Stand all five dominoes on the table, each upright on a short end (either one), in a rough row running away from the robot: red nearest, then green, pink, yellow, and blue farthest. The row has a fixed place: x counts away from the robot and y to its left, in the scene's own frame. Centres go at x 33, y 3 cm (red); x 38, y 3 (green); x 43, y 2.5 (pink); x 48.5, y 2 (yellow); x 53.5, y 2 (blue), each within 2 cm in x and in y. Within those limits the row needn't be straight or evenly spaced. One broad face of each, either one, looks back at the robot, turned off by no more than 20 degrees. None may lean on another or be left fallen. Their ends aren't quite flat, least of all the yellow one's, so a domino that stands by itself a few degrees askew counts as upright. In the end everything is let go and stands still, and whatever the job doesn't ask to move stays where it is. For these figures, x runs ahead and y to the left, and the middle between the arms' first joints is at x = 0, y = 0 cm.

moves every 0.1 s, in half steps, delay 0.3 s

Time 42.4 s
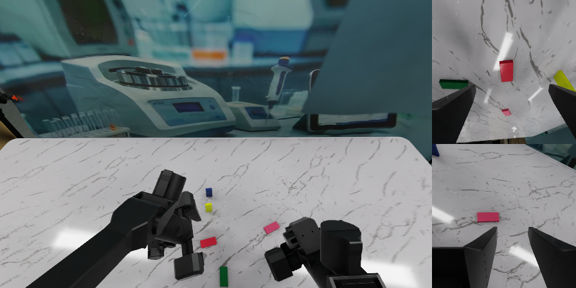C547 R547636301495565576592473528036 L490646301544589515478494597087

L501504498
hold
hold
hold
hold
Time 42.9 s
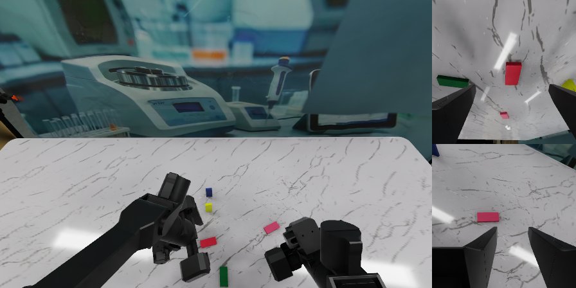C547 R547636301495565576592473528036 L491648301545588513474499596087

hold
L502506501500502500479
L500512500497502501479
L498514504500502500471
L501514503500502500488
L501514503500502500482
L499514502
L499514502500502500494
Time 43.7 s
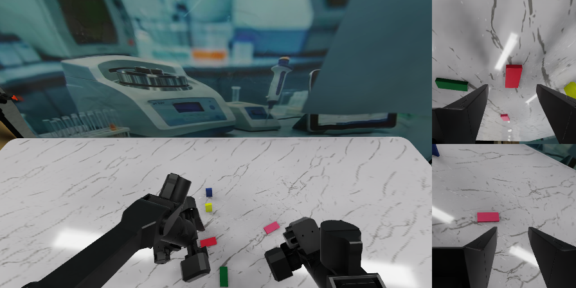C547 R547636301495565576592473528036 L492650301545588512475499597035

L500516500500502500505
L499514502
L499512502
L500508500
L500506500
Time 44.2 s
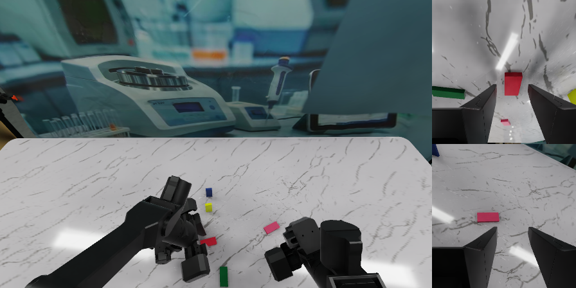C547 R547636301495565576592473528036 L492653301545588512476500597037

L500504500500500500491
L498502499499500502491
L500500500500500500489
L499502502500500500495
L498502499499500502490
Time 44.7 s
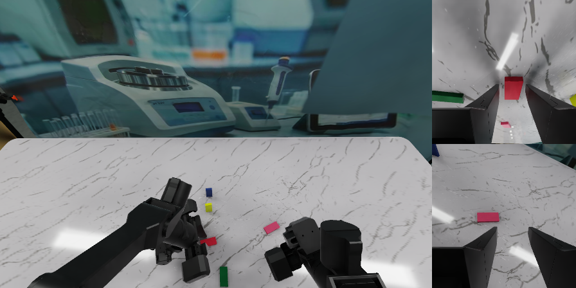C547 R547636301495565576592473528036 L492654301545588511476500597024

L500500500500500500495
L501500498500500500495
hold
L500496500
L500492500
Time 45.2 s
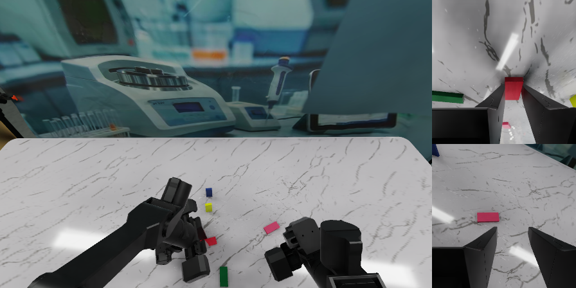C547 R547636301495565576592473528036 L492654301545588512476500597018

L500482500500500500506
L501474503
L501470503
L500472500
L500482500
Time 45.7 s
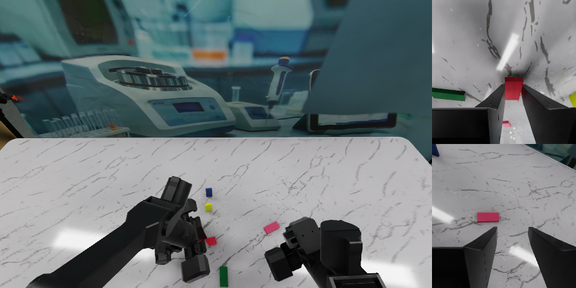C547 R547636301495565576592473528036 L492652301545589511476500597018

L499492502
hold
L501496503
hold
hold
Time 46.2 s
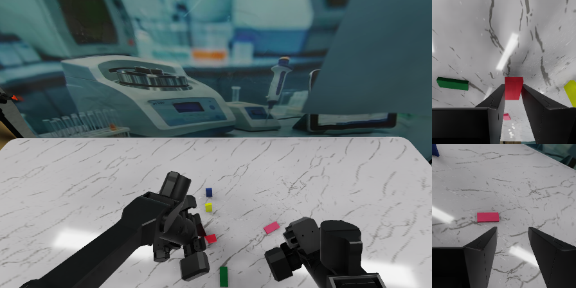C547 R547636301495565576592473528036 L492648301545589511476500597018

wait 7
L497500501
L495500502504502500500
L487500505510506502500
L480500507513510505500
L472498510517512507500
L467498512520516508500
L461498516523518512500
L457498515526520515500
L453496515528522516500
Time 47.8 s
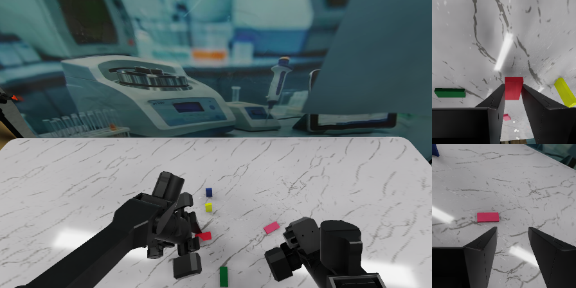C547 R547636301495565576592473528036 L486648304543588518485487598018

L448494515532524518500
L442494515532526522500
L438496513531526524500
L436492513532526526500
L434492512533528531500
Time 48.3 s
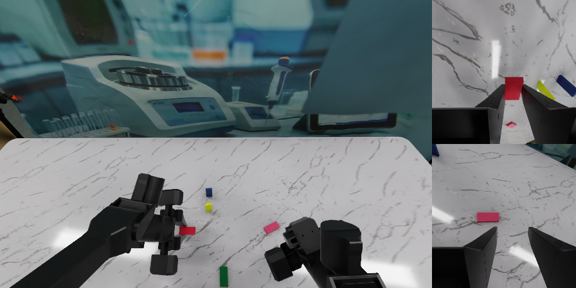C547 R547636301495565576592473528036 L474646308537587532508462592018

L432492508532528533500
L430492506529526534500
L429490503528526538500
L431490499526526541500
L430490497526526541500
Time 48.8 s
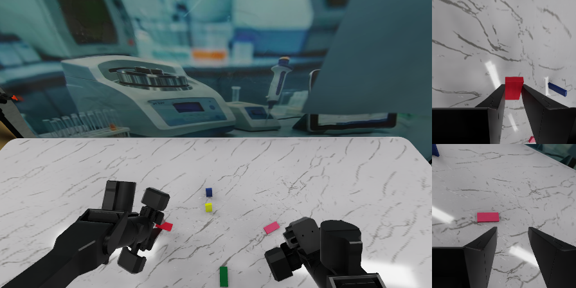C547 R547636301495565576592473528036 L458644310525584548540445573018

L429492494522524542500
L432490491519522543500
L437488489517520544500
L438490487515520543500
L440490488513518542500
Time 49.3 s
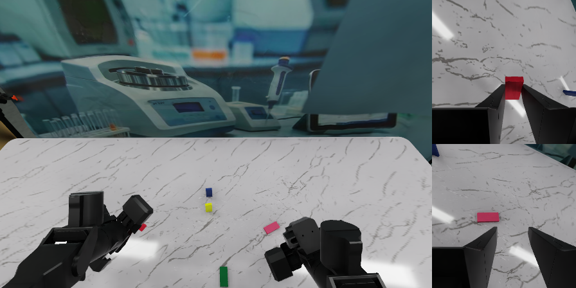C547 R547636301495565576592473528036 L441642310510578561573452549018

L443490485510516539500
L450492484508514538500
L453492483507512535500
L459494485504510532500
L464494487502508527500
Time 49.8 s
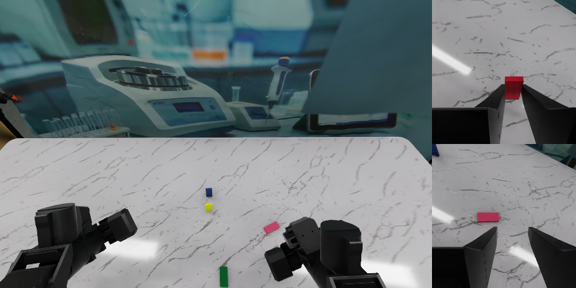C547 R547636301495565576592473528036 L426639306495572569592476531018

L472494488502506522500
L477496488500504520500
L482496490501504513500
L489500495501502509500
L494500498
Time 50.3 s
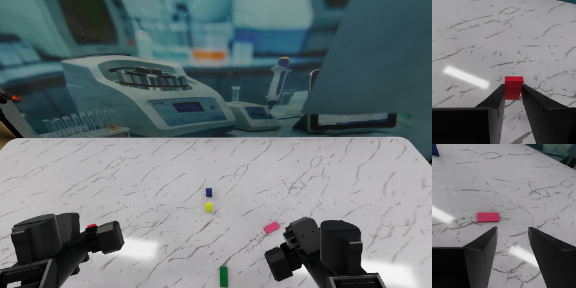C547 R547636301495565576592473528036 L418637303484568572597497524017

hold
hold
hold
hold
hold
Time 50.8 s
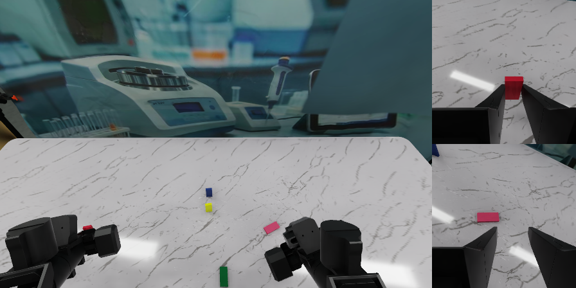C547 R547636301495565576592473528036 L417637303483567573597500523017

hold
R497500501499500497500
R498502506495496491500
R496506509492490484500
R495510513487482475500
R493512517483478469500
R492514518479472463500
R488516519476466460500
R487516521473462456500
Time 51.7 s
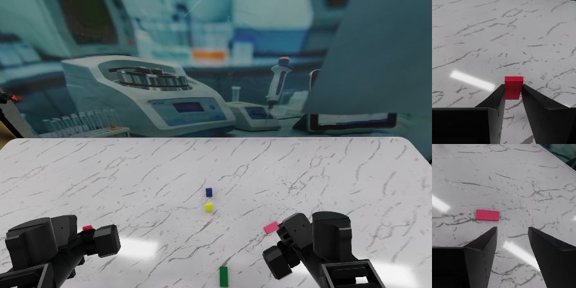C547 R546638304498572570583463541036 L417637303483567573597500523017

R485518520470458453500
R485518515468454452500
R484518513465450453500
R485518509465446453500
R486514507465446455500
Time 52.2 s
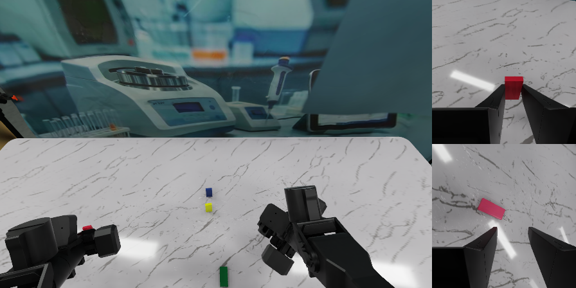C547 R543642309507586551546452574036 L417637303483567573597500523017

R487512505465446459500
R486512503463450463500
R488508502466452466500
R487508499469456470500
R491506501473460476500
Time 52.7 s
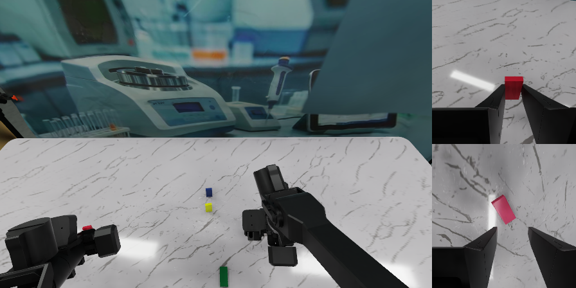C547 R540645311520593530491472595036 L417637303483567573597500523017

R492504499478468480500
R494502498482476486500
R496500500490486492500
R497500501497494497500
hold
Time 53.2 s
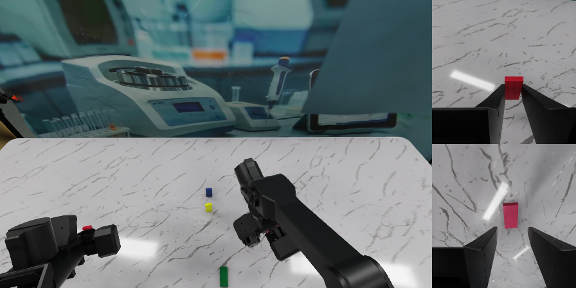C547 R537646311531593517458498591036 L417637303483567573597500523017

hold
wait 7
R498508499501500498500
R498516499502500494500
R500522500503500493500
R500522500503500493500
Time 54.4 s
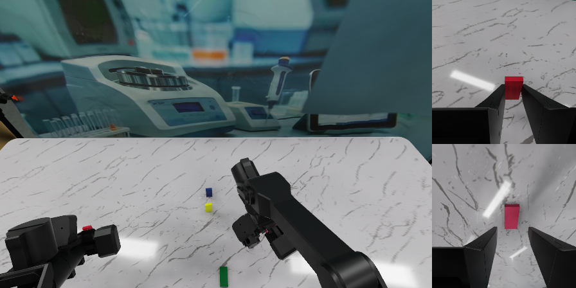C547 R537647311532593517456499590036 L417637303483567573597500523017

R500518500
R502516501
R502512501
R502510501
R500506500
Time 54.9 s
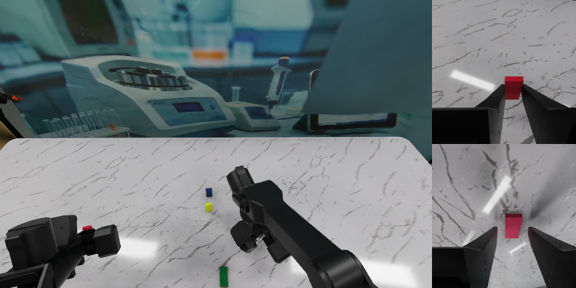C547 R537652311537591518455500589036 L417637303483567572597500523017

R500504500
R500504500500500500491
R500502500500500500491
R502500501500500500487
R502500501500500500495
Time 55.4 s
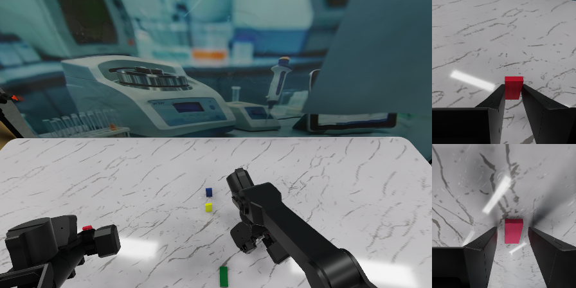C547 R537653311537591518455500589032 L417637303483567572597500523017

R501498498500500500490
R500498500502500501494
R500500500500500500494
hold
R500494500
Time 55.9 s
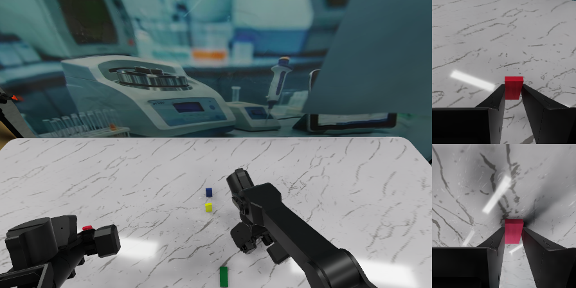C547 R537653311537591519455500589017 L417637303483567572597500523017

R500492500
R499482502500500500506
R499474502
R499470502
R499470502
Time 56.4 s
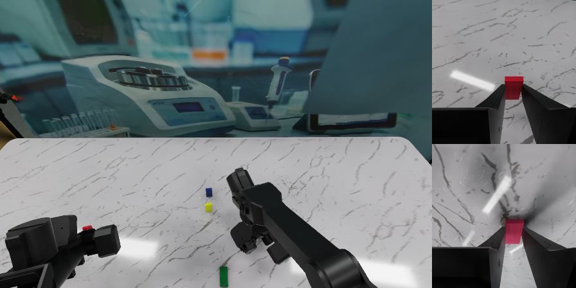C547 R537652311537591518455500589017 L417637303483567572597500523017

R500470500
R501470498
R501470498
R501472498
R500482500
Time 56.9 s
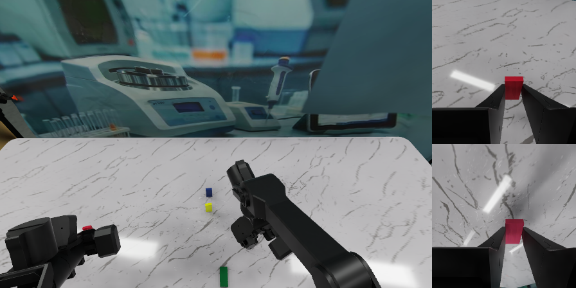C547 R537645311537591518455500590017 L417637303483567572597500523017

R500492500
hold
hold
R499500502502502501500
R494502504506504502500
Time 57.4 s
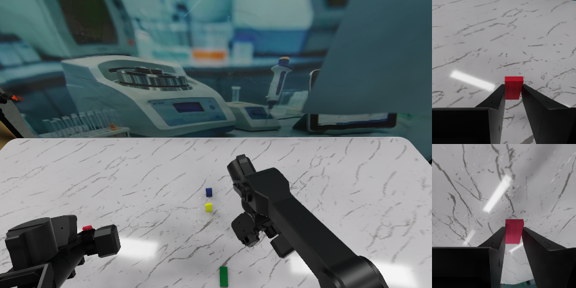C547 R537641311537591518456500590017 L417637303483567572597500523017

R489504506511508505500
R484506508516514509500
R478506512521518511500
R474508515524520514500
R468510515527524518500
R465510516530528521500
R461510516533530525500
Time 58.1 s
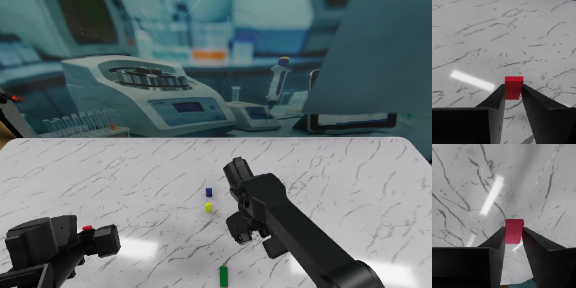C547 R533643313533590527467484593017 L417637303483567572597500523017

R457506515536532528500
R455504514536534532500
R454502511535534536500
R450502510535534541500
R451498508536534543500
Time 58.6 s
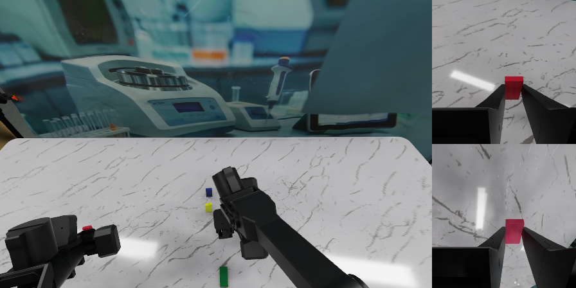C547 R523645317524586546499453588017 L417637303483567573597500523017

R450496505535532547500
R450492501531532550500
R451488497531530552500
R453488493528528553500
R456486491525526554500
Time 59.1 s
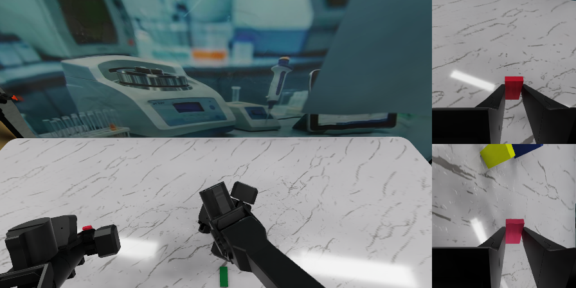C547 R510645319510575565543438565017 L417637303483567573597500523017

R460484488523524555500
R462482486521522554500
R465480485517520553500
R468482482514516549500
R473480482513514547500
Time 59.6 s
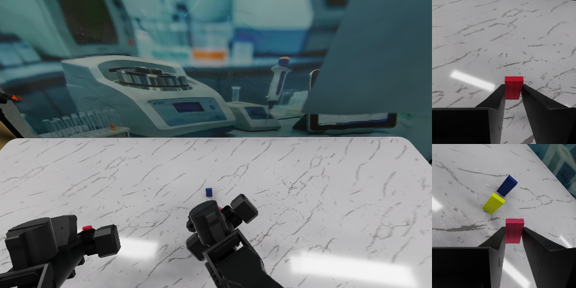C547 R499642316495560580581455538017 L417637303483567573597500523017

R477484482511512541500
R481484483510510539500
R485486485508508534500
R488486488506506526500
R491490490503504519500
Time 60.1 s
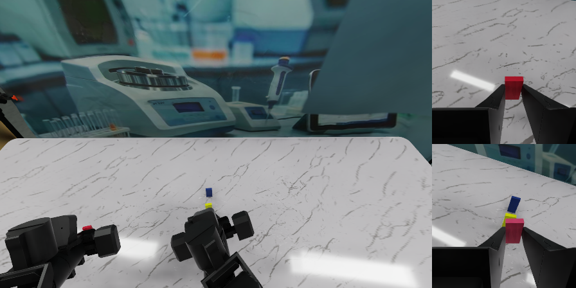C547 R492637312485547587596487524017 L417637303483567573597500523017

R496496494502502512500
hold
hold
hold
hold
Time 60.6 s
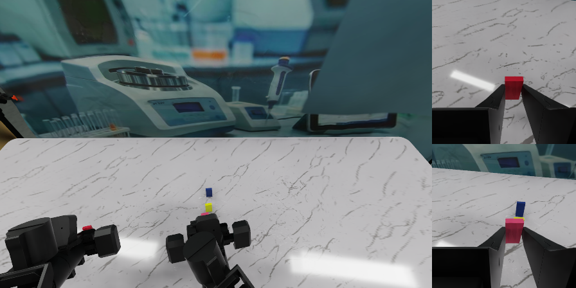C547 R490635311482541589598500520017 L417637303483567573597500523017

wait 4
R498510499
R500518500
R499524502
R499524502
R499524502
R500524500
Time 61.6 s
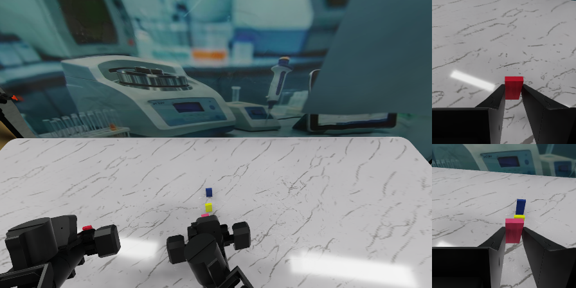C547 R490638311482541589598500520017 L417637303483567573597500523017

R500524500
R500524500
R500522500
R502522501
R502518501
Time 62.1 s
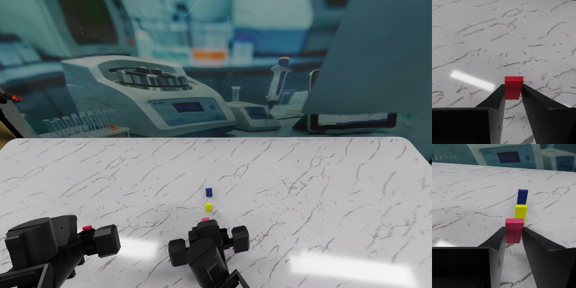C547 R490644311482541589598500520017 L417637303483567572597500523017

R502514501
R500512500
R500508500
R500506500
hold
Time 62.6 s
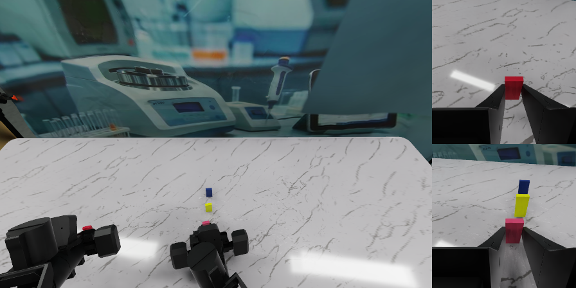C547 R490648311482541589598500520017 L417637303483567572597500523017

R501504498499500497514
R503504499
R500504500498500499496
R499498502500500500486
R500498500500500500504
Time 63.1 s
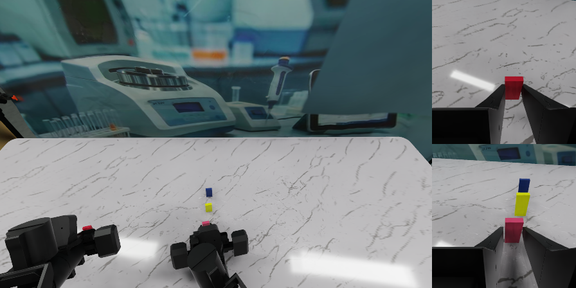C547 R490649310482542589598500520033 L417637303483567572597500523017

R500498500500500500506
R500498500500500500512
R500500500500500500509
R502494501500500500508
R500490500
